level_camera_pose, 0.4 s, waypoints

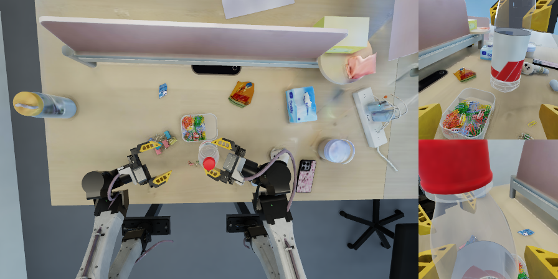R 35 503 -93, -91 18 37, 38 4 92, 61. L -115 563 -118, 93 7 37, 37 -5 -93, 86. Camera 762, 6 99 -10, 100 -6 0
R509626227409518537538504592061 L471641220593507537537495407086

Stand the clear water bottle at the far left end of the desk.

R503625225406517529530502595054 L476637218596505527527499404085
